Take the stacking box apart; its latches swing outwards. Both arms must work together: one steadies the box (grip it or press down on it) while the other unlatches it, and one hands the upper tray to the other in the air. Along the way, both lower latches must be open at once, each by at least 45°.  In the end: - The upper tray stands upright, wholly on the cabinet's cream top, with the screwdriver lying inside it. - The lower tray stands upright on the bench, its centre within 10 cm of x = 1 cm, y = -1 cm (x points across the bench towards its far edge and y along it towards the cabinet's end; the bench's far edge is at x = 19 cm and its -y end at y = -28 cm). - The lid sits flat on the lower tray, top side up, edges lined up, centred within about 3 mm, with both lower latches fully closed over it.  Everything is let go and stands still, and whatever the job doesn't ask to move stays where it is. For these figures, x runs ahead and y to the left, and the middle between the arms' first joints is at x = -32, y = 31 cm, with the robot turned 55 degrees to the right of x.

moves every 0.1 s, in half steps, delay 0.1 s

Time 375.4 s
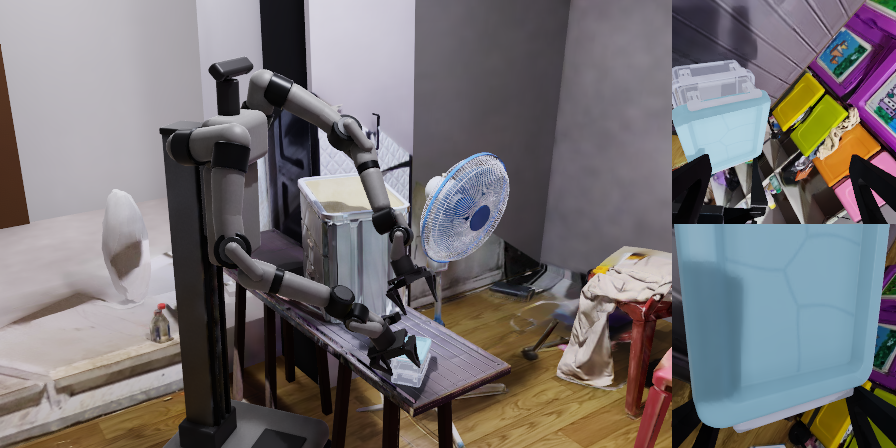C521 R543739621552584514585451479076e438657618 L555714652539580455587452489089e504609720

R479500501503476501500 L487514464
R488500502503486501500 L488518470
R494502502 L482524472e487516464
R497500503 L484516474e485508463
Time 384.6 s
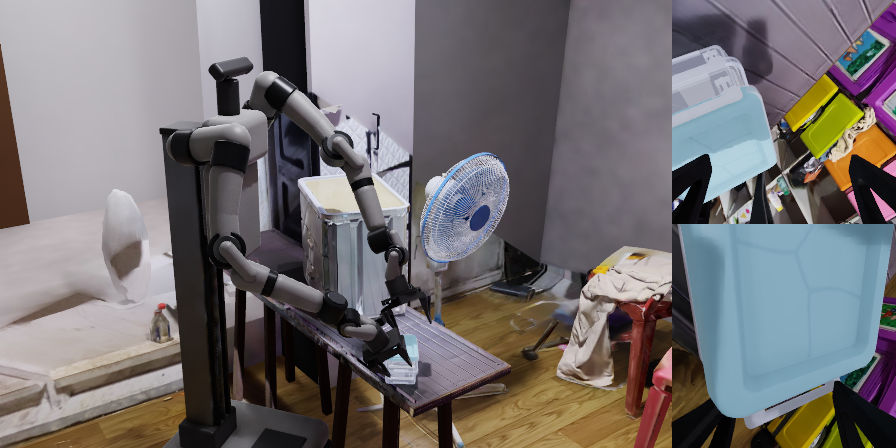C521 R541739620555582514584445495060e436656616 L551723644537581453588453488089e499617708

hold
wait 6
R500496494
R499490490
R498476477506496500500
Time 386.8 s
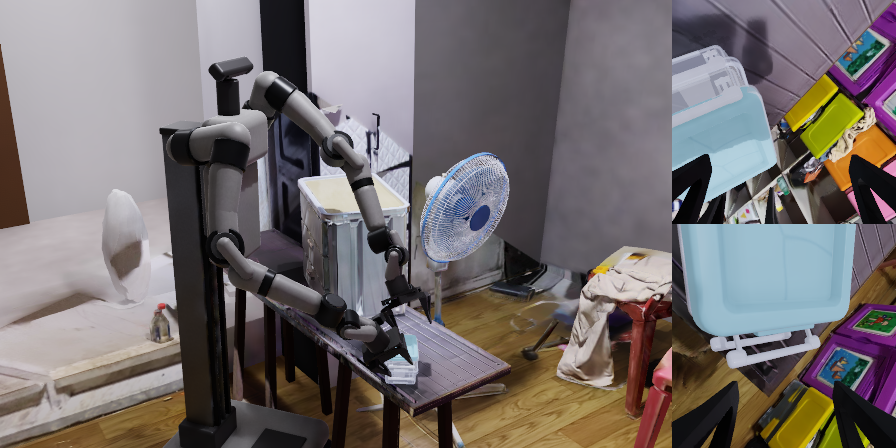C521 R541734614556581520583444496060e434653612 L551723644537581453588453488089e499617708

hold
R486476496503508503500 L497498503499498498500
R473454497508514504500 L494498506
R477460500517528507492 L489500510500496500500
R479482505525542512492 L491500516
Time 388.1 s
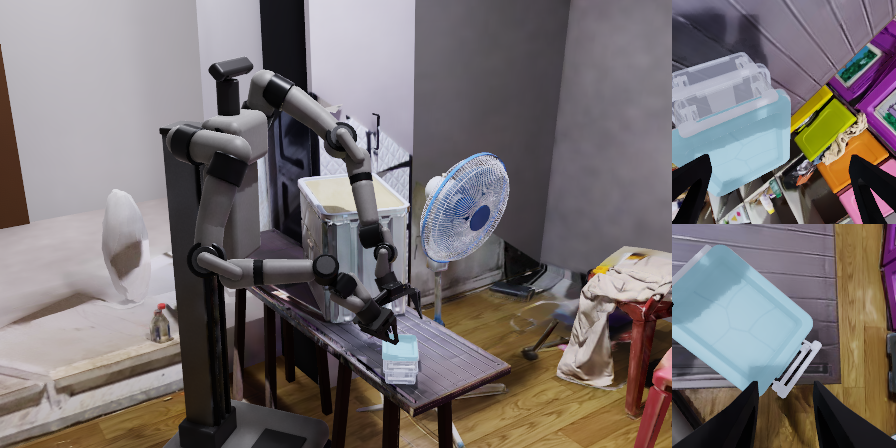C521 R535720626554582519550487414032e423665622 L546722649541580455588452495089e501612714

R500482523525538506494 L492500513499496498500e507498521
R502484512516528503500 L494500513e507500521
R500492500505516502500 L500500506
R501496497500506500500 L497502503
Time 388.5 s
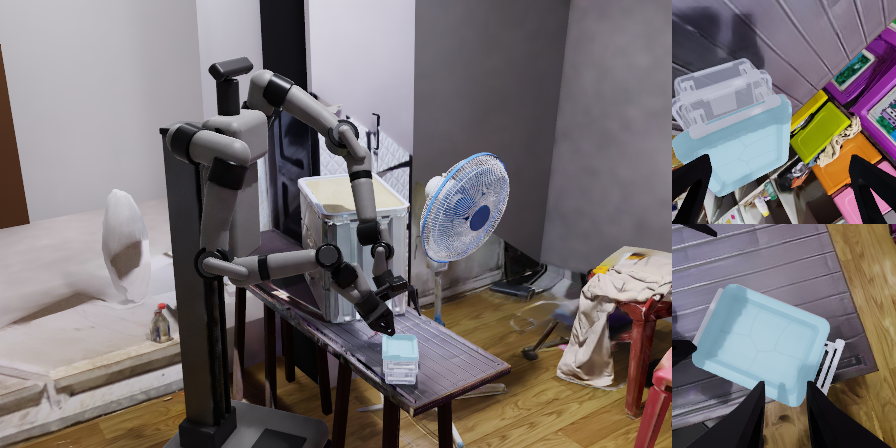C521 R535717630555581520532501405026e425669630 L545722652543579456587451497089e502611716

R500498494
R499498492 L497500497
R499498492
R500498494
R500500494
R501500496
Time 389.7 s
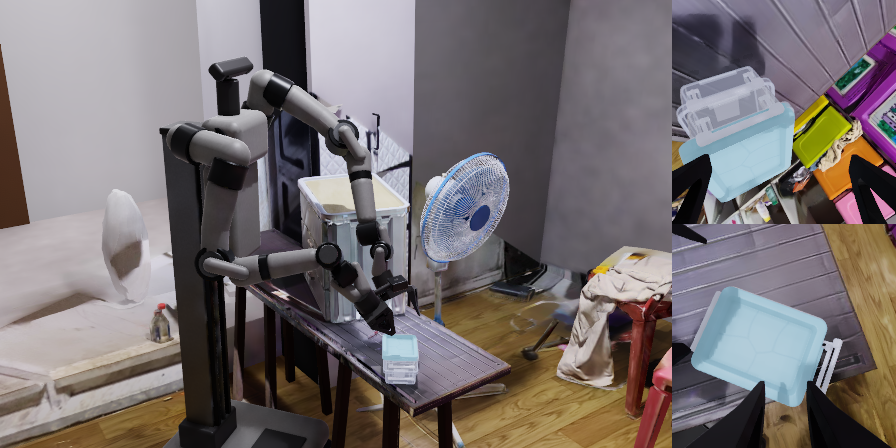C521 R535717630555581518531500405026e425670631 L545724654544581461587451497089e502613715

L495564523515490501500
L494576506513492502500
L488572489510496503500
L487546481
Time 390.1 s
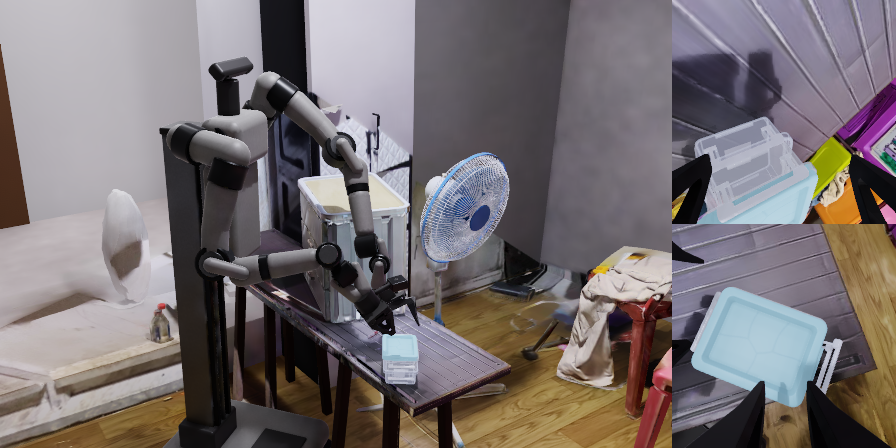C521 R535717630555581518531500405026e425670631 L546737658547584472587451498089e499621712

L486522477
L495504479
L502498482
L502498489
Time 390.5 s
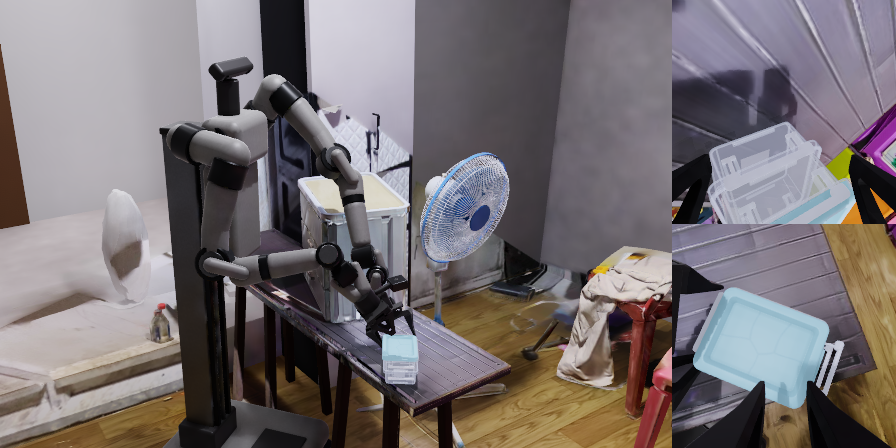C521 R535717630555581518531500405026e425670631 L544740654546584472588452498089e496626708

L499500490
L497500491500500500484
L499498492500500500484
L500498494500500500493
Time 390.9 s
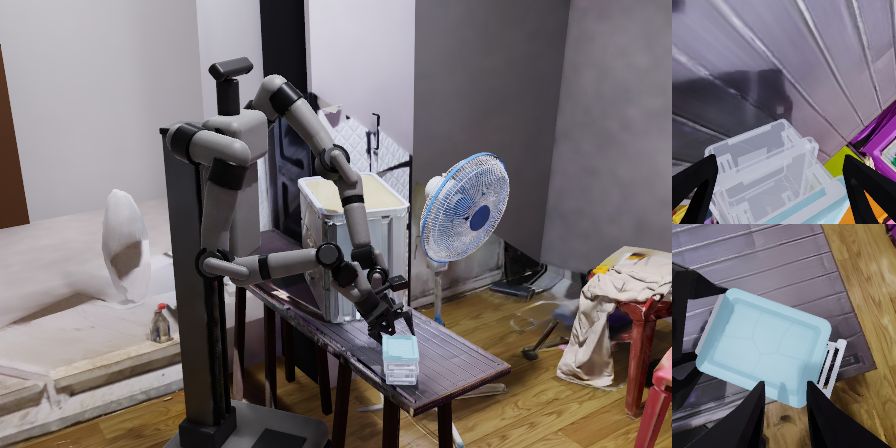C521 R535717630555581518531500405026e425669631 L544740653546584472587452498077e496626707

hold
R506506506501486502500 L490500501500490500500
R513510512501472502500 L479500507500478500500
R519512517502460499500 L470500511499470503500
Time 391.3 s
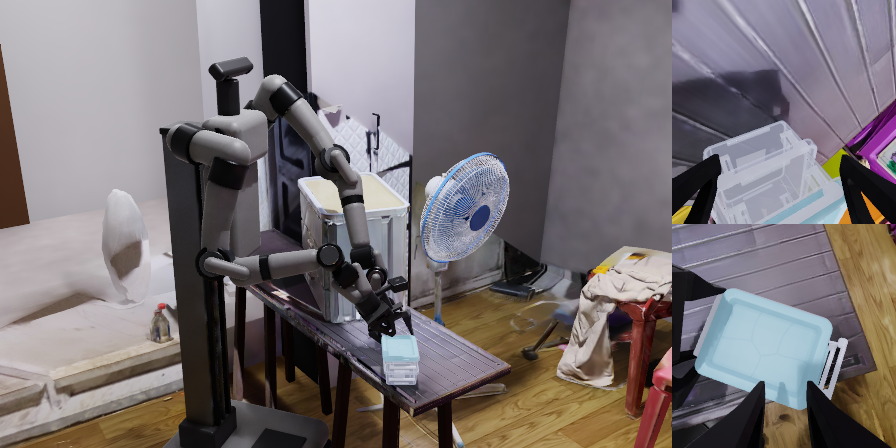C521 R536718630553582522538500408026e427668628 L542740653548584476587451504077e496626707

R521512522502456499500 L468498511499468503500
R518516521500454500500 L469500515500466500500
R518514521500454500500 L469502515503466501500
R515522512500466500500 L472500512501466502500
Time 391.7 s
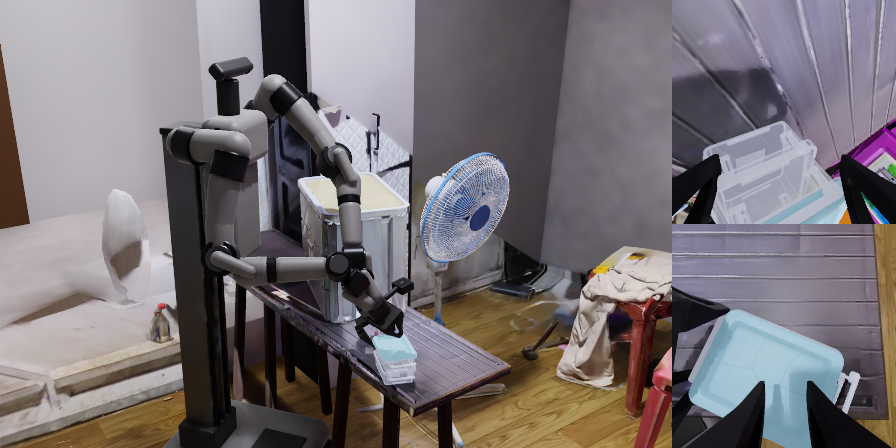C521 R540721635544581539565501424026e432663622 L535739655552584488584452525076e497626709

R511532507498476501500 L470500511500466500500
R503532509500486500500 L475502509500472500500
R500526513502492499500 L482502509501480502500
R500512506 L492502507501490502500
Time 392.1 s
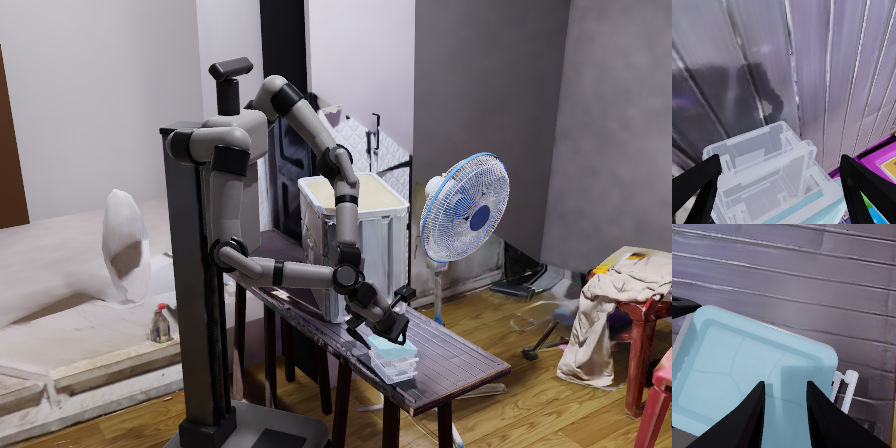C521 R541727635540581543572501431026e436660621 L530739656554584498577452541076e497627710

R497506503 L498502505
R499500504 L501502504
hold
hold
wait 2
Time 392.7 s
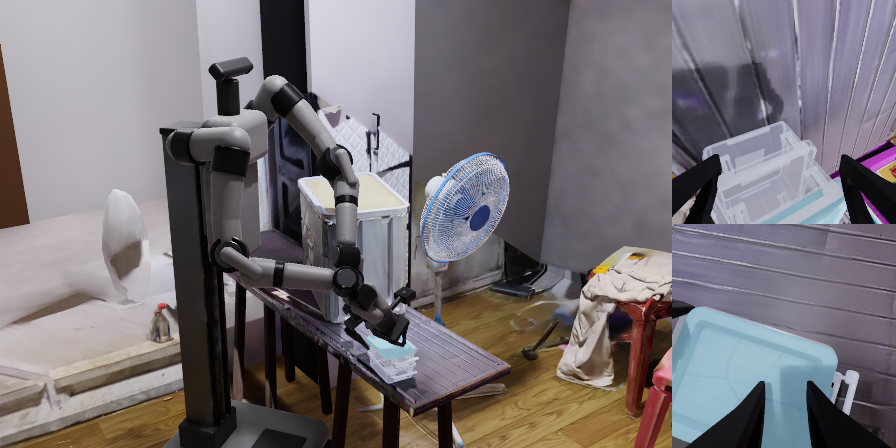C521 R541728635540581543572501431026e436661622 L530739656553585499577452542076e497627710

hold
hold
R494506496501496502500
R490510491501494502500
R486520490
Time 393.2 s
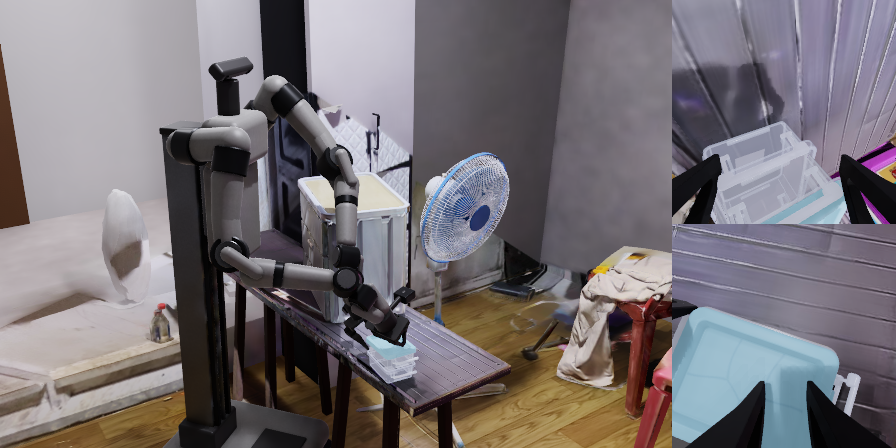C521 R541729636539581545574501433026e436660622 L530739656553585499577452542076e497627710

R482526491498500505500
R478532491496504508500 L498500507
R471538489497504510500 L494500513
R474532492499504509500 L490502520
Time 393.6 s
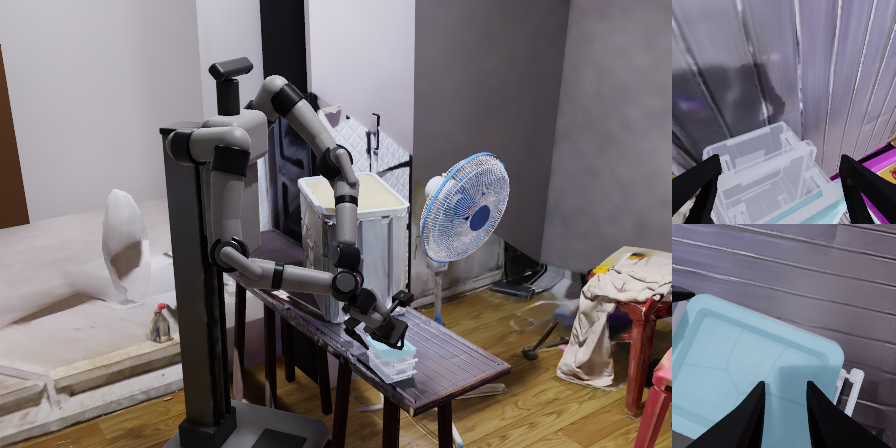C521 R540730635538581544575501434026e436660621 L529740657553585499577453543076e498627711

R475530494499504509500 L487506524
R476530492499504509500 L487510528
R474530492499504509500 L489510529
R474530492499504509500 L489510529
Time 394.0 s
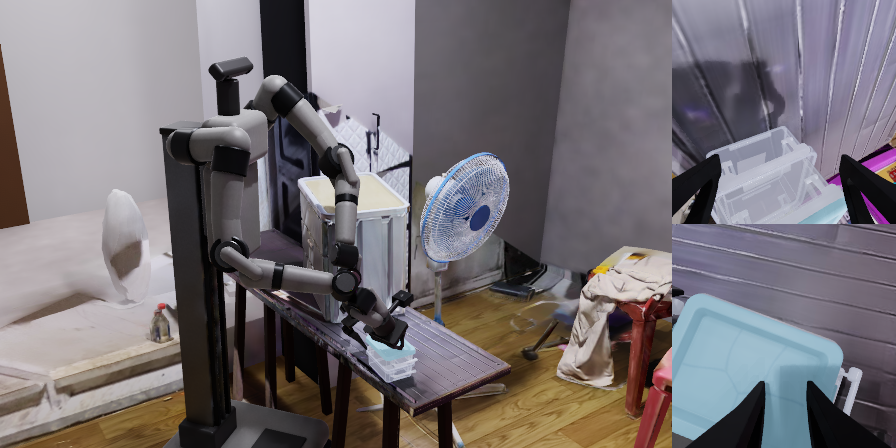C521 R540730635538581544575501434026e436660621 L528740659553585498577453543076e499627713

R473530490499504509500 L490508527
R475530490499504509500 L494504519
R476530492499504509500 L491502512
R487518492499502504500 L494500506499502498510
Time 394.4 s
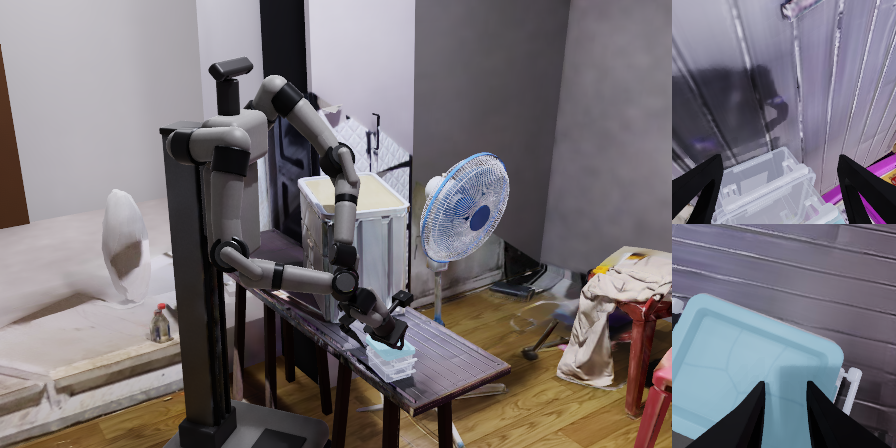C521 R540731635538581545575502434026e436660622 L525742664552585500577453542074e499627716

R495506493499502503500 L499496503499502498510
R502498493500502500500 L501484496507498495495
R508488493499502498500 L502474493514494493490
R507484495 L491474480515494495482
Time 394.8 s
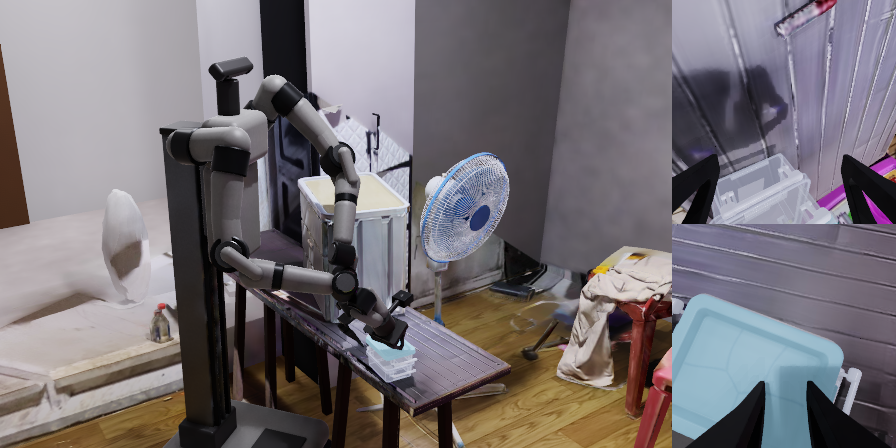C521 R540730635538581545575501434026e436660621 L525740666554584507575448541072e499626715

R501484496 L486476467511494496488
R501488496 L491488480506498498495
R499496498 L497496491
hold
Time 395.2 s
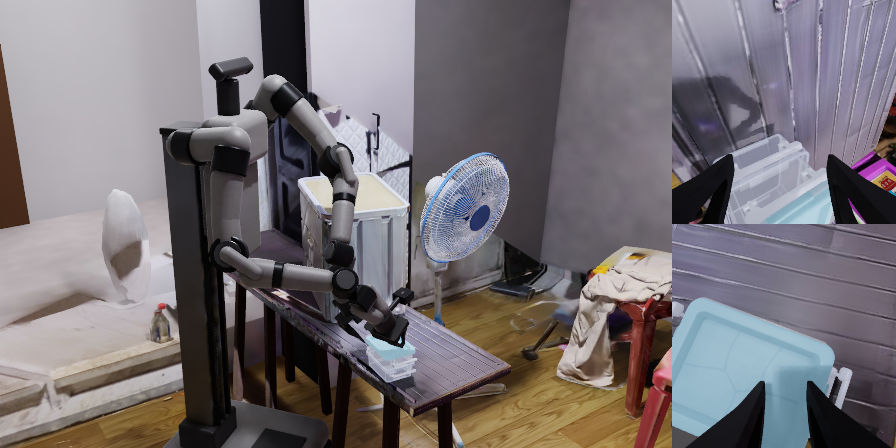C521 R540728635539581544575500434026e436660621 L524736661556582512573445540060e498626710

hold
hold
hold
hold
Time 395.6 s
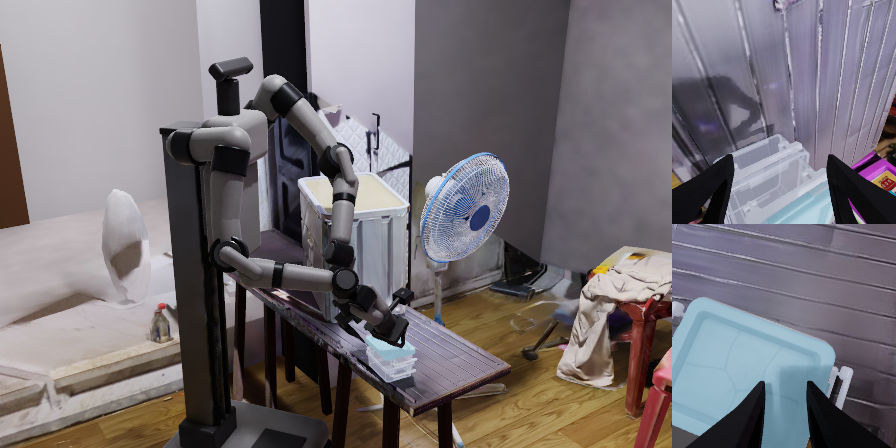C521 R540728635538581544575501433026e436660621 L524736662556582512573445540060e498626710

L502496487
L506494475
L508496470
L508498461
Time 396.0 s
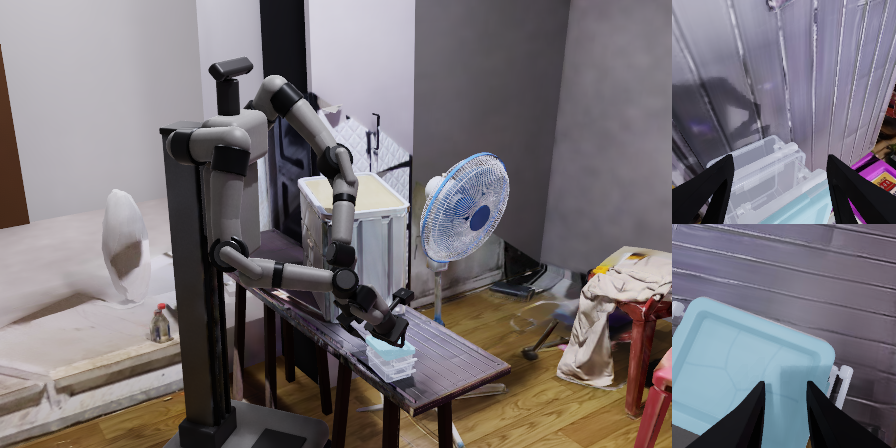C521 R540728635538581544574501433026e436660621 L526736660556582513573444540060e497626708

L507504478
L509504490
L508504497
L508504499
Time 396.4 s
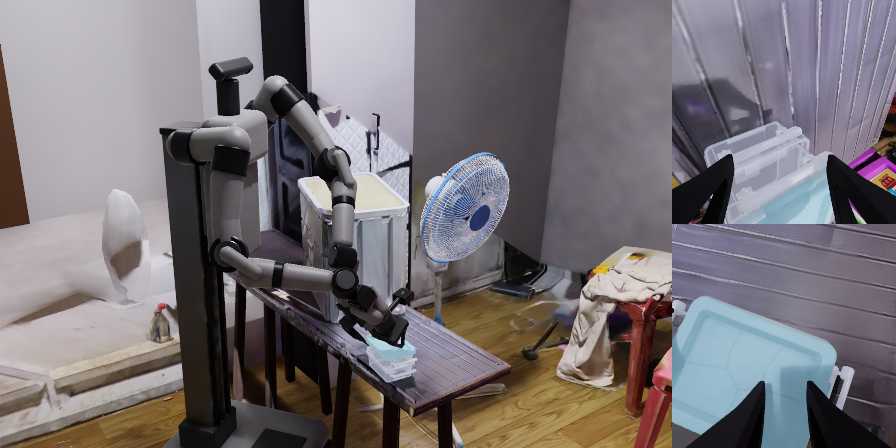C521 R540728635538581544574501433026e436660621 L528737658556582512573444540060e496627706

L504504499
L499502498
L497502497
L497502497
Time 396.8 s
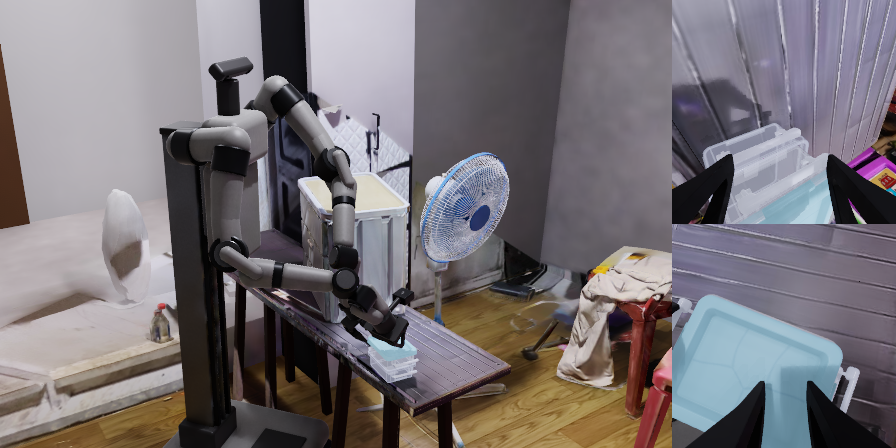C521 R540728635538581544574501433026e436660621 L528737657556582512573444540060e496627706

L497502497
L497502497
L497502497
L497502497
L499498498497504497500
L500494500494508496500
L502494499492510494500
L508494499489510493500
L509496497492508494500
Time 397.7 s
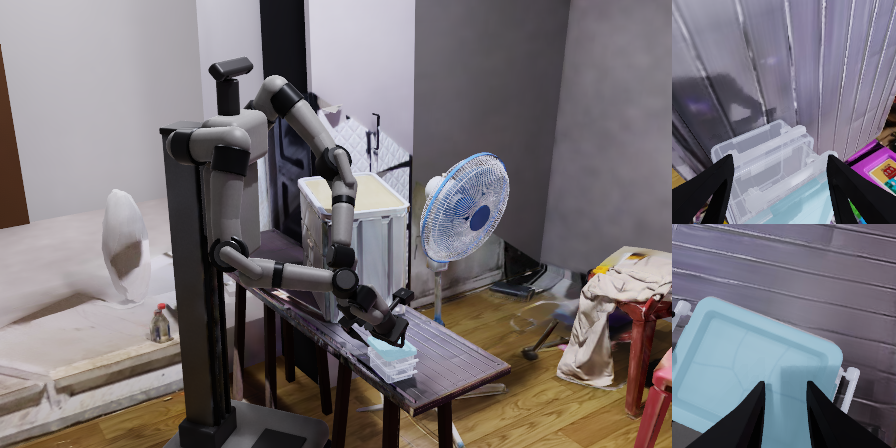C521 R540728635538581544574501433026e436660621 L527737657559581504574445539060e497627708

L506500498497504497500
L503502497
L501502497
L503504501
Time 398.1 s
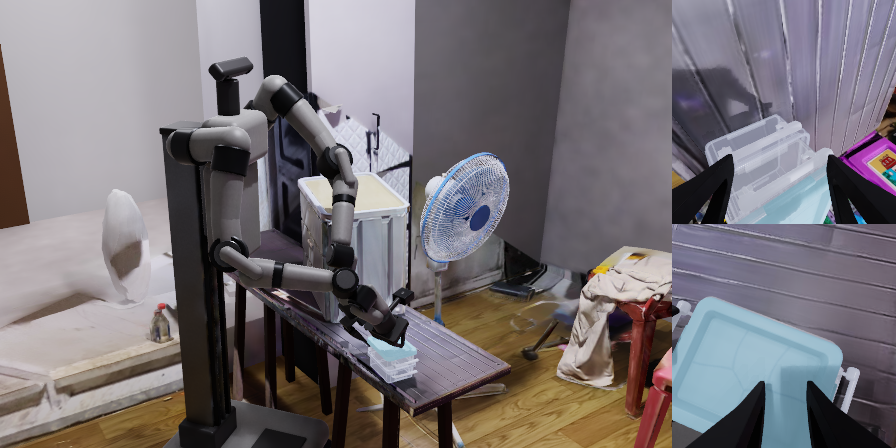C521 R540728635538581544574501433026e436660621 L528737657559580503574444538060e497626709

L501506504
L500508506
L498510507
L496512508
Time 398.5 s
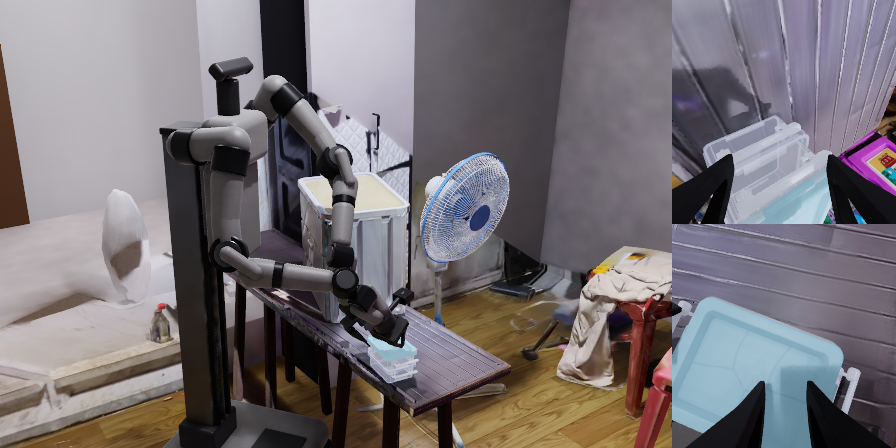C521 R540728635538581544574501433026e436660621 L528737657560580502573444538060e497627710

L495514510
L493516511
L494512508
L501504502
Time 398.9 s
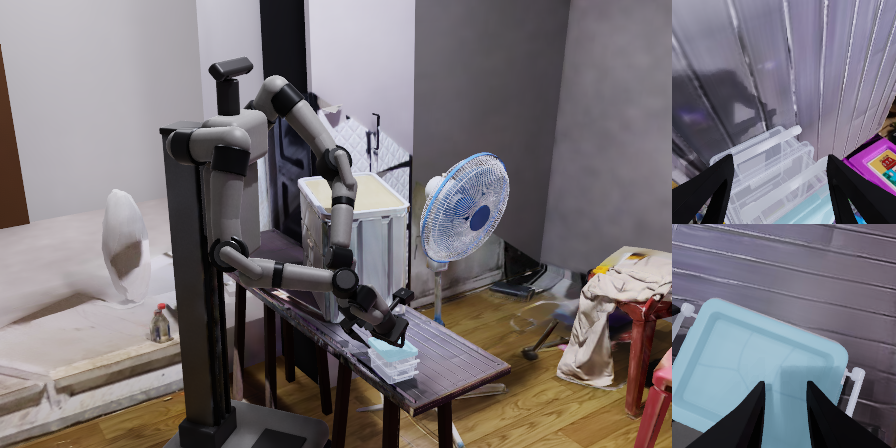C521 R540728635538581544574501433026e436660621 L527739658560580502574444538060e497628710

hold
hold
hold
hold
hold
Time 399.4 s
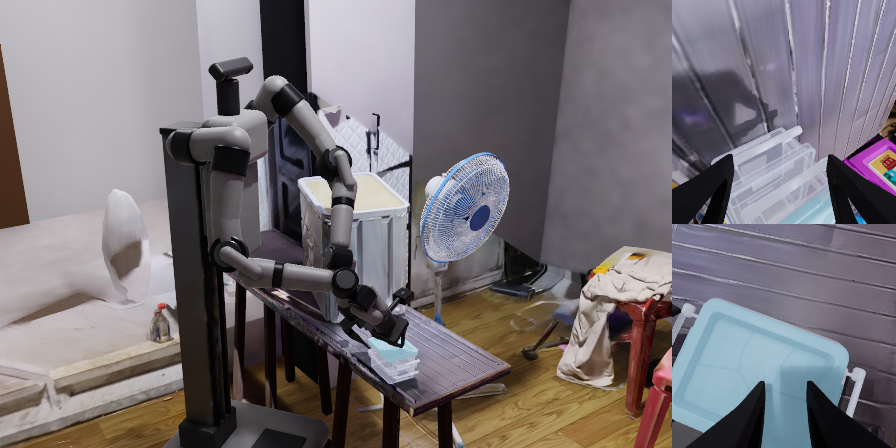C521 R540728635538581544574501433026e436660621 L528739658560580502574444538060e497628710

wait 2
L498494505
L495490510
L488482515497500503500
L488468515494496506500
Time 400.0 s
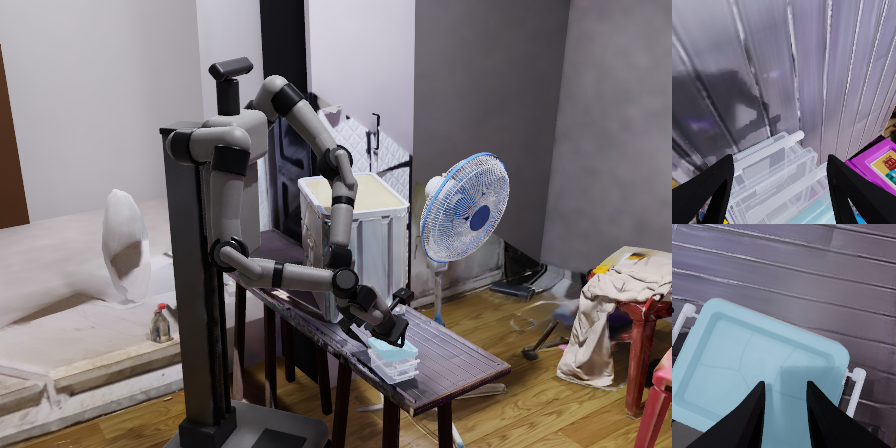C521 R540728635538581544574501433026e436660621 L525738660558581500575446538060e498626713

L498474511488496519500
L510482503483498529500
L514484497480498533496
L513482493480498533500
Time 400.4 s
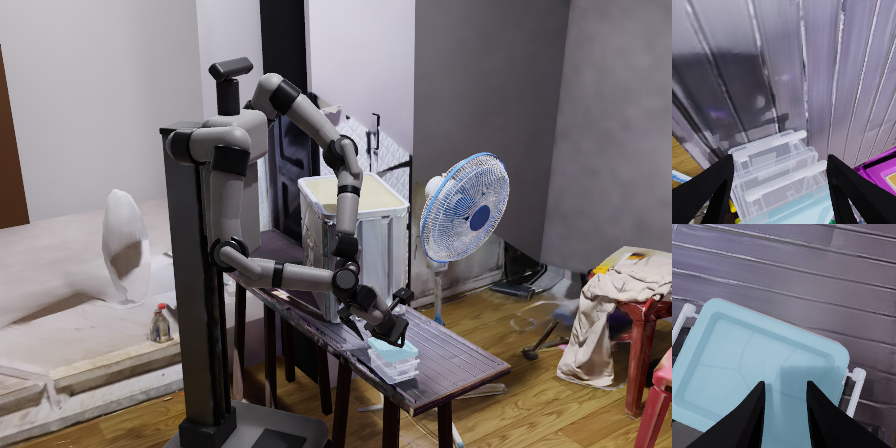C521 R540728635538581544574501433026e436660621 L525735662542590492583465544059e502621718

R504506492499504498500 L505484490478500535495
R509510484499506498500 L509484490480500533500
R506514487 L517488494484498527500e505504520
R501516496 L514492491485498524500e501512510
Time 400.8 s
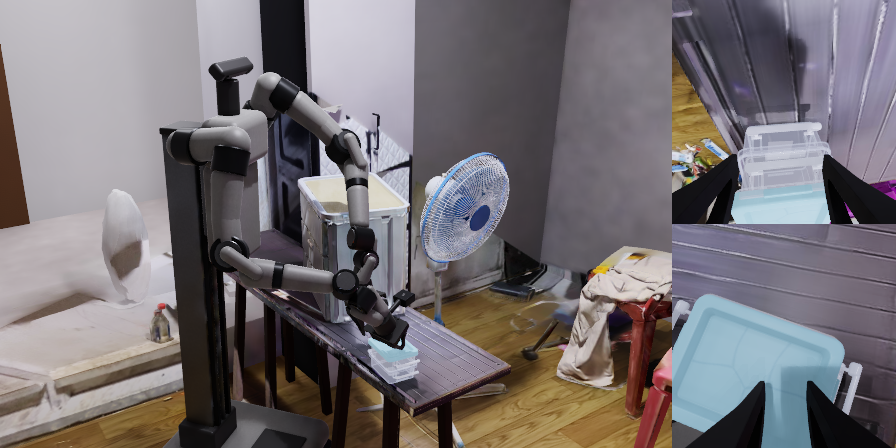C521 R540730633538581544573502432026e436660621 L527732659520595478588492547054e503619722

R502512499 L508502487491500516500
R497512497498502501500 L502512487500500506500
R499510496 L497504480
R499508496 L492494477
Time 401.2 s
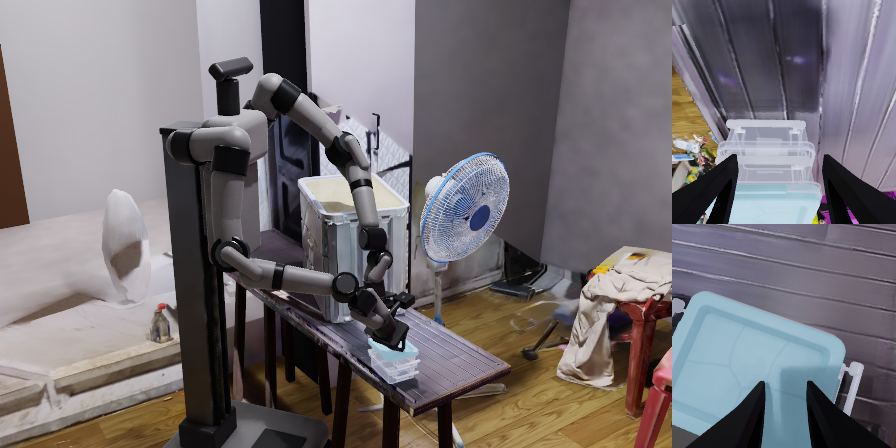C521 R541730633539581544573502432026e437660622 L530734658515596475588499548054e503621722

R498508494 L494496489
R498508494 L497496492
R498508494 L497496492
R498508494 L495496493
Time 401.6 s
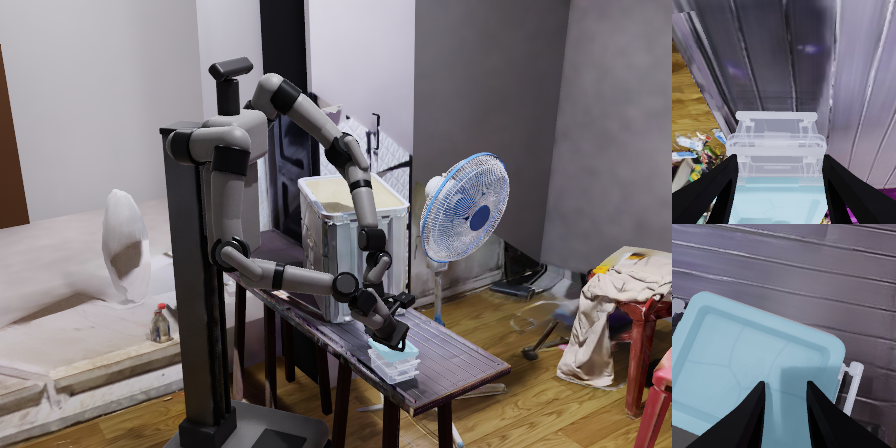C521 R541730633539581544573501432026e437660622 L529733657514596475588499547054e503621721

R498508494 L497498497
R496506495
R497506497
R497506497
R497506497
R497506497
R497506497
R497506497 L501504491
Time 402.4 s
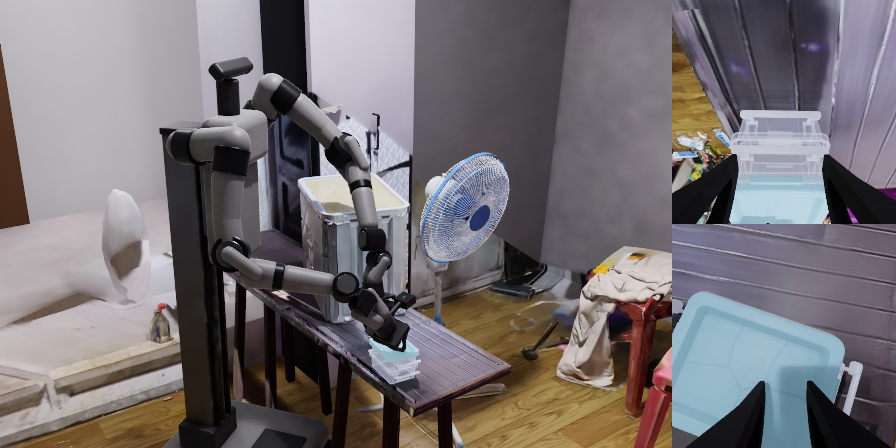C521 R541731633540581543573501432026e437660622 L529733657514596475588500547054e503621720

R497506497 L503510484
R497506497 L504508482
R497506497 L503504484
R494506496 L506502487
